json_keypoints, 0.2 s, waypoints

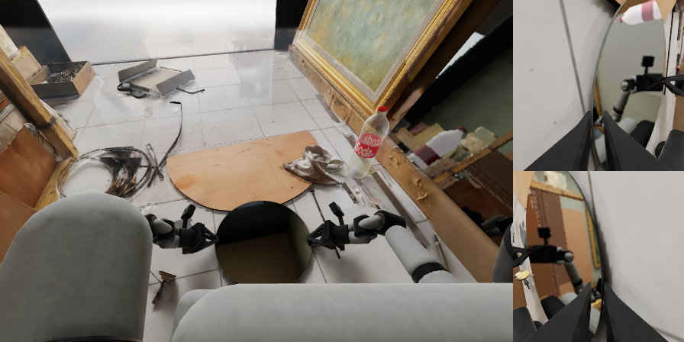R 439 -125 18, 24 72 -65, 0 -67 -74, 12. L 431 200 22, 28 -71 -65, 2 -67 74, 13. Base. Camera 64 61 731, 69 0 -72, 0 -100 0
{"right": {"points": [410.1, -212.1, 95.4, 439.1, -114.6, 29.7, 439.2, -136.3, 5.6]}, "left": {"points": [397.5, 284.4, 100.1, 431.6, 188.4, 34.5, 430.8, 210.6, 10.0]}, "base": [0.0, 0.0, 0.000]}

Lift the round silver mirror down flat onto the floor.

{"right": {"points": [408.6, -211.6, 92.5, 438.2, -110.0, 32.1, 438.5, -137.9, 0.2]}, "left": {"points": [396.7, 285.9, 98.8, 430.5, 187.3, 35.7, 429.6, 216.2, 4.5]}, "base": [0.4, 0.1, 0.000]}
